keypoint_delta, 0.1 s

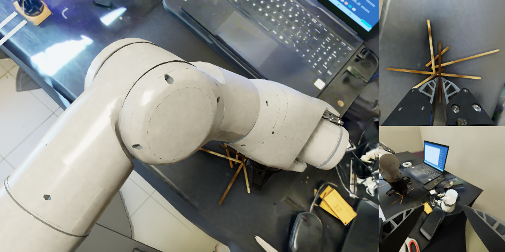R 478 612 -43, -1 60 80, 100 -3 3, 82. L 205 846 156, -11 99 5, 42 0 91, 3. Camera 862, 8 96 26, 100 -8 0

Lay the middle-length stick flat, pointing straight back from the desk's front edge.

L501495500498501495501501503
